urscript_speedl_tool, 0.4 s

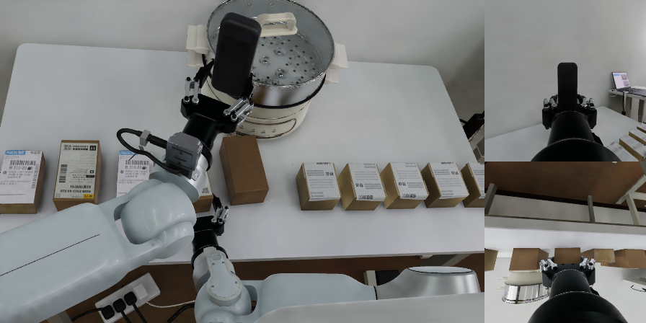R 33 887 477, -20 35 91, -97 1 -22, 82. L 72 563 544, 33 0 95, 95 0 -33, 62. Camera 915, 13 83 54, 99 -16 0

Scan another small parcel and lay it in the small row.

speedl(in_tool([-0.199, 0.001, -0.090, -0.01, -0.01, 0.00]), a=5) # right
rq_move(0) # right
speedl(in_tool([0.000, 0.000, 0.000, 0.00, 0.00, 0.00]), a=5) # left
rq_move(190) # left
